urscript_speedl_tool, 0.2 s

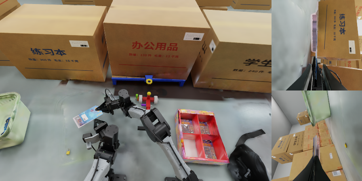R -227 729 425, -95 1 -30, 9 96 -25, 2. L -212 702 327, -62 22 75, -9 -97 21, 19. Camera 863, 1 79 62, 100 -1 0

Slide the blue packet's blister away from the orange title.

speedl(in_tool([0.000, 0.000, 0.000, 0.00, 0.00, 0.00]), a=5) # right
rq_move(255) # right
speedl(in_tool([-0.027, -0.013, 0.085, 0.05, -0.11, 0.14]), a=5) # left
rq_move(203) # left
